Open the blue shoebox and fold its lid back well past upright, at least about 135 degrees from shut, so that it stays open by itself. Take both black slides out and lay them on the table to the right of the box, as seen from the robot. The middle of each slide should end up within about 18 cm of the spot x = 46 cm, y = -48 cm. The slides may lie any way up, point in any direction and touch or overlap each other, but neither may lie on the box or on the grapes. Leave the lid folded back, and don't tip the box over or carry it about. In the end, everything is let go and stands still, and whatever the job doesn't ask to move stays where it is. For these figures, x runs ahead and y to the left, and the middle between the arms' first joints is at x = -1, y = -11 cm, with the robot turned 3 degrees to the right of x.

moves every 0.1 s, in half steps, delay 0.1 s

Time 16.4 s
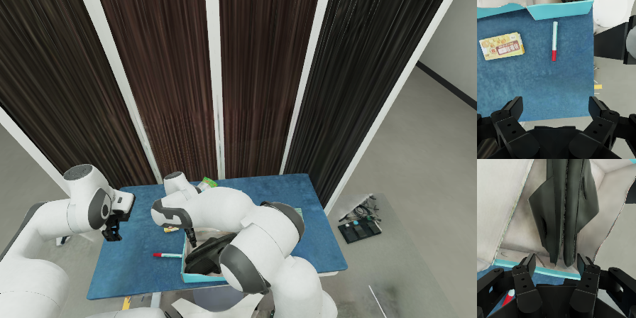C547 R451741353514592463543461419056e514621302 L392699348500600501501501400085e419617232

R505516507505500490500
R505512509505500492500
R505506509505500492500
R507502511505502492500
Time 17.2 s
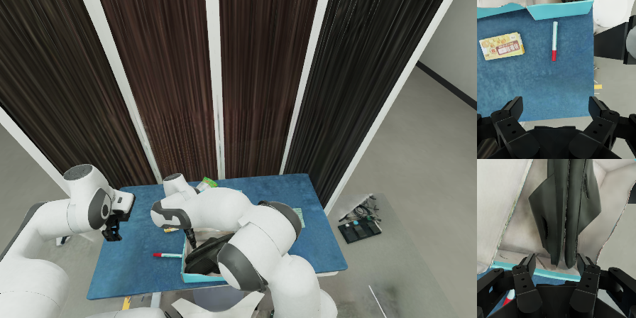C547 R450744353515591462543460419056e512622303 L392699348500600501501501400085e419617232

R509500509505502492500
R509500509505502492500
R509500509505502492500
R509500509505500492500
R507500507505500494500
R506500505
R506500503
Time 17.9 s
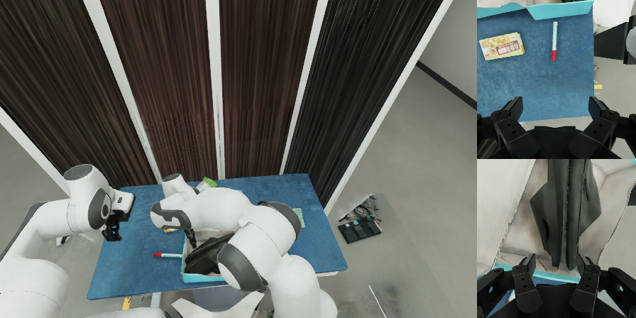C547 R451744353517592464542460418056e512622303 L392699348500600501501501400085e419617232

R506500505
R506500505
R506500505
R506500505
R506500505
R506500503
hold
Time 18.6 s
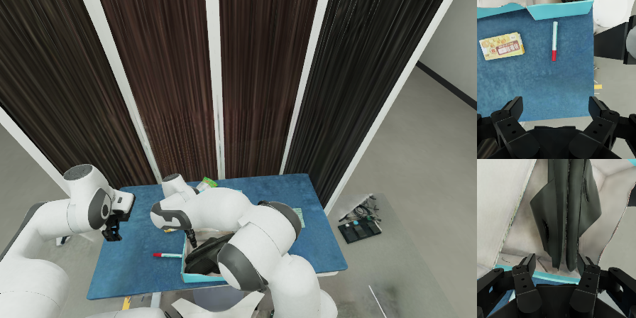C547 R451744353517592465541461418056e512623303 L392699348500600501501501400085e419617232

hold
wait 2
R501526492
R503548486
R503554484
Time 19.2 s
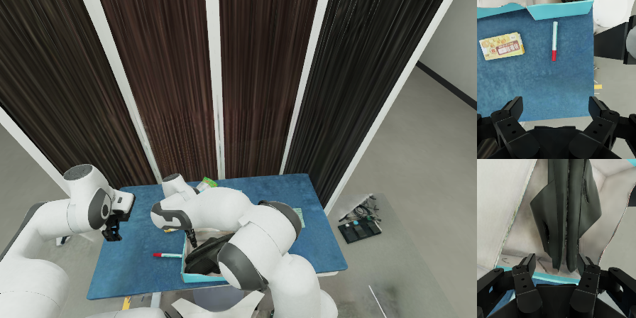C547 R451744354518592465541461418056e512623304 L392699348500600501501501400085e419617232

R508558483
R508552483
R509544485
R507532487
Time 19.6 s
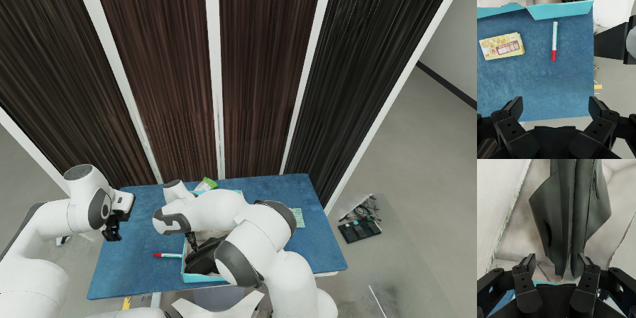C547 R451752352518592464541460418056e510625306 L392699348500600501501501400085e419617232

R507524487
R507520489
R507520489
R507520489
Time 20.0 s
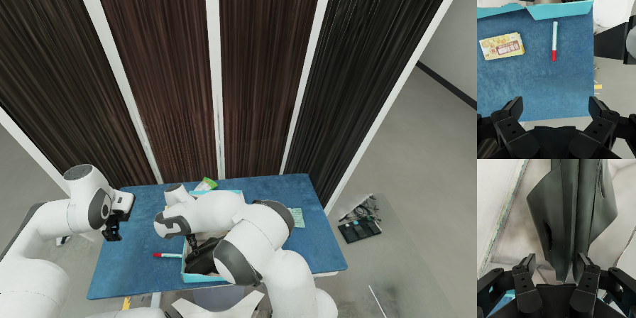C547 R452756350518592464541460418056e510626306 L392699348500600501501501400085e419617232

R509522489
R507522489
R507516491
R505510492
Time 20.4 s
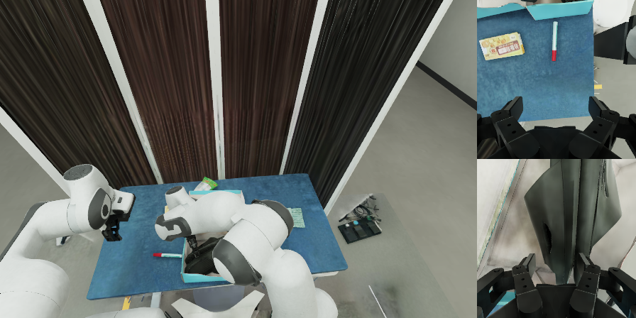C547 R453759349518592464541460418056e509626307 L392699348500600501501501400085e419617232

R505506494
R504502496
R504502496
R504502496
R504502496
R504502496
R505502494
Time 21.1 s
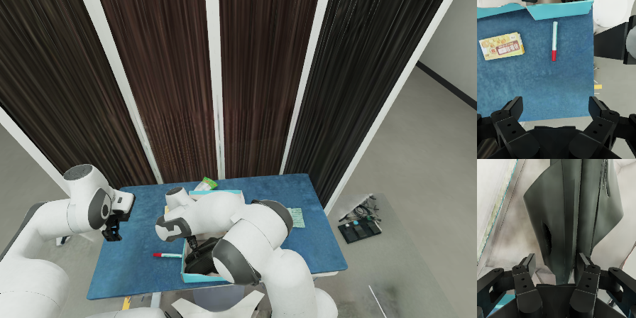C547 R453759349518592464541460418056e509626307 L392699348500600501501501400085e419617232

R505500494
R505500494
R505498494
R505498494
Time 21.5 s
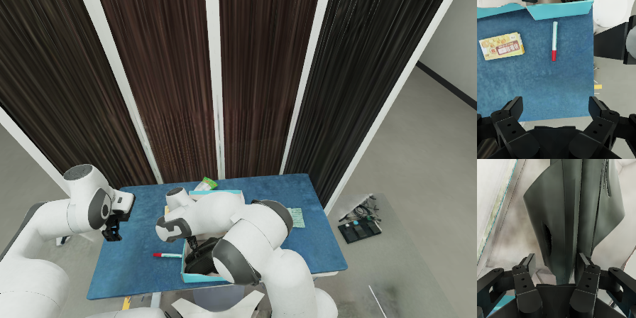C547 R453760349518592465541460418056e509626307 L392699348500600501501501400085e419617232

R505498494500502500460
R505498494500502500460
R505498494500502500460
R505498494500500500460
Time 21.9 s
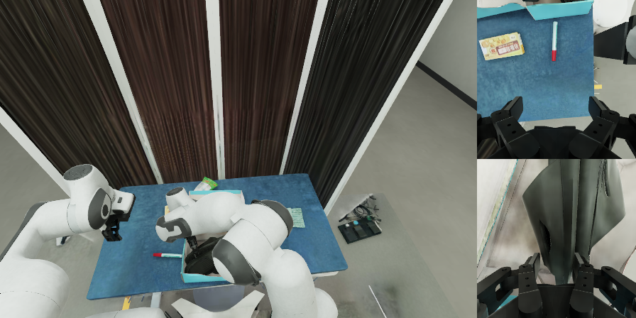C547 R453760349518592465541461418042e509626307 L392699348500600501501501400085e419617232

R505498494500500500460
R505498494500500502460
R505498494500500502460
R505498494
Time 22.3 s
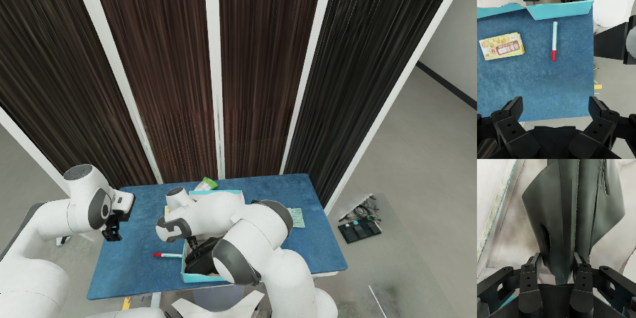C547 R453760349518592465541461418040e509626307 L392699348500600501501501400085e419617232

R504498496
R504498496
R502498496
R502476496
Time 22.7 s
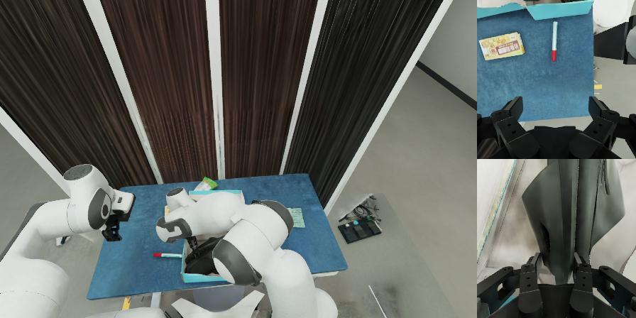C547 R453760349517592465541461417040e509626306 L392699348500600501501501400085e419617232

R502452496
R502420496
R502390496
R505362494
R505344492
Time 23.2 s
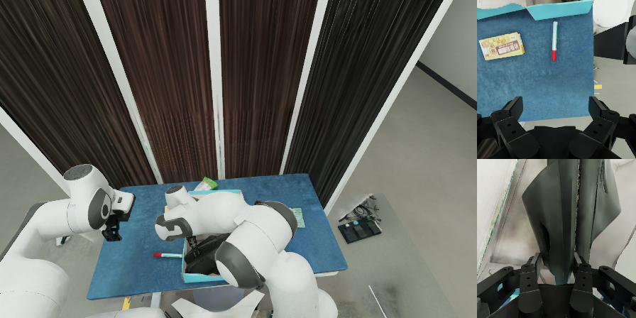C547 R453754350517593466541462417040e512623304 L392699348500600501501501400085e419617232

R505330490
R503324490
R503368490
R501414490
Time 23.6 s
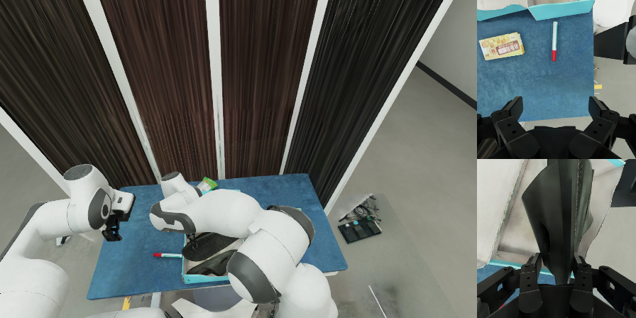C547 R453733350517593467542463417040e518617297 L392699348500600501501501400085e419617232

R501458490494502497490
R501482490492502497490
R499490492492502497490
R499490492492502497490
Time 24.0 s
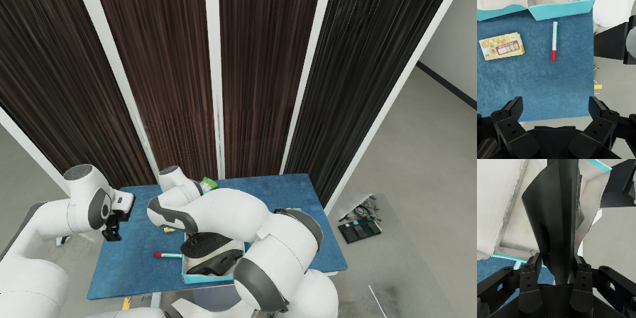C547 R453726349516593468542464417040e521616293 L392699348500600501501501400085e419617232

R499490492492500497490
R499488492492500497490
R499488494492500497490
R499488494492500497490
R499488494492500497490
R499488494492500497490
R497488494492500497490
R494488497
R492490501
R492492501
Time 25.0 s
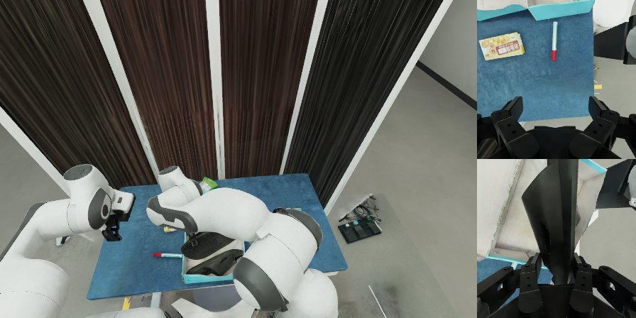C547 R454726348518592466541462417040e521616294 L392699348500600501501501400085e419617232

R492494501
R492494501
R492494501
R494496499
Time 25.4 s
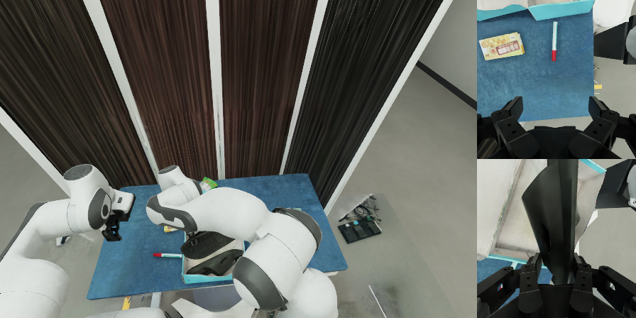C547 R454725349518592466541461418040e520616294 L392699348500600501501501400085e419617232

R494496499
R496496500
R496498500
R496498500
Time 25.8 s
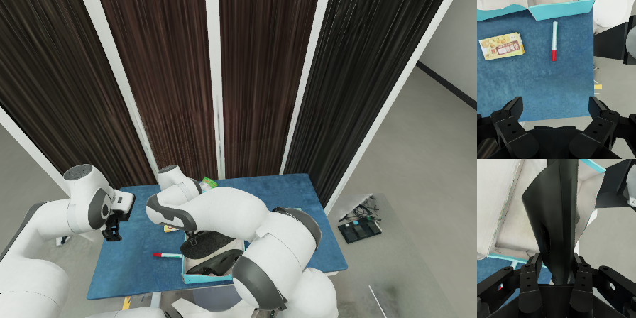C547 R453725349518592465541461418040e520616294 L392699348500600501501501400085e419617232

hold
hold
hold
hold
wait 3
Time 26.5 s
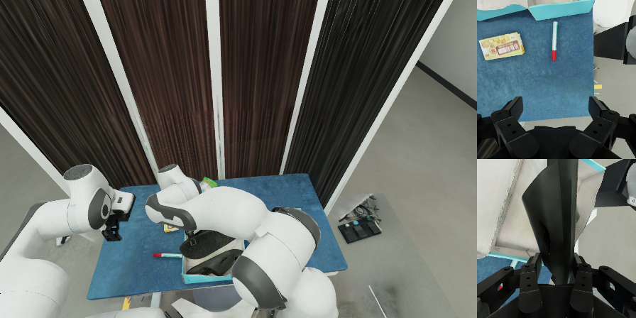C547 R453725349518592464541460418040e520616295 L392699348500600501501501400085e419617232

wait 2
R524498518504500502490
R549496537506502505490
R569494555510502505490
R584492564511500507490
R592492565515498507490
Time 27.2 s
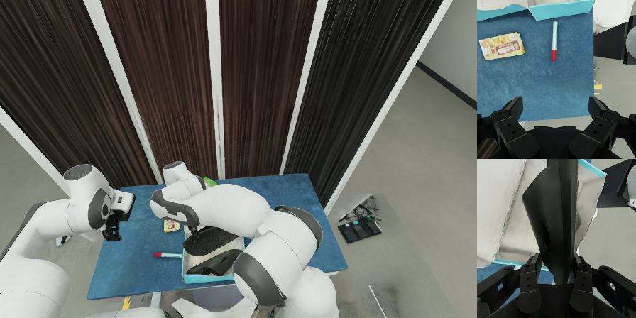C547 R457724353516592464540460417040e521616295 L392699348500600501501501400085e419617232

R594492563517496508490
R595494559520496506490
R593494559520496506490
R593496557520496506490
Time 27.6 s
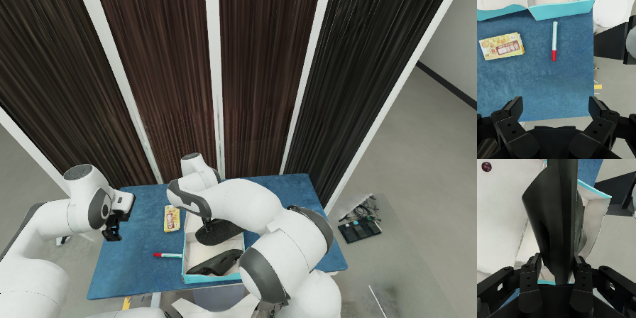C547 R469723363512593466540464415040e525615295 L392699348500600501501501400085e419617232

R593496559520496506490
R593496559520496506490
R593496559520496506490
R591494559520496506490
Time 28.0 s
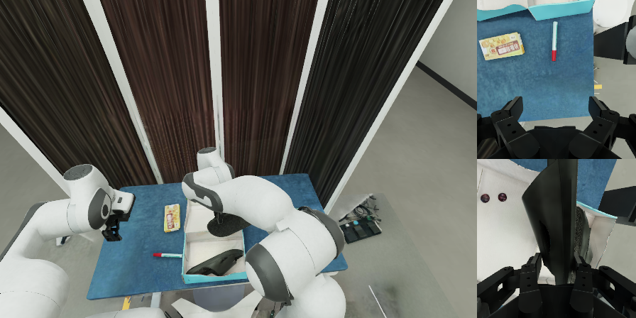C547 R481722373509595471540470413040e529614295 L392699348500600501501501400085e419617232

R591494559520494506490
R591494557520494504490
R591494557520494504490
R591494557520496504490
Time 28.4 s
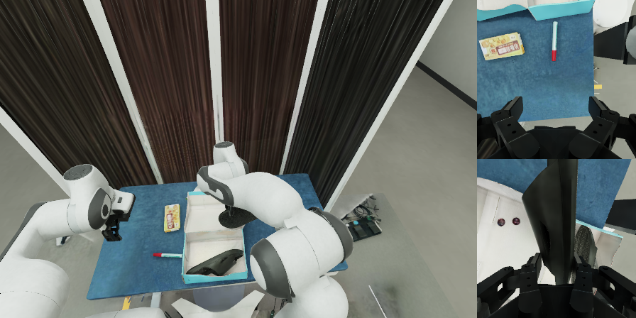C547 R493722382505597475540476412040e532614295 L392699348500600501501501400085e419617232

R589494559520496504490
R589494559520496504490
R589492561520494504490
R587492560518494504490
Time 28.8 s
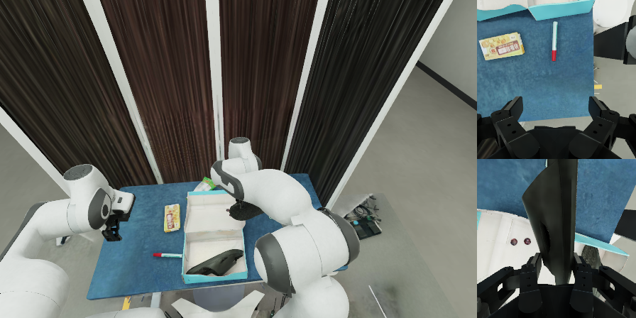C547 R504721391502598481540482410040e535613296 L392699348500600501501501400085e419617232

R587492562518496504490
R584492566518496504490
R582492570518496504490
R579494574518496504490
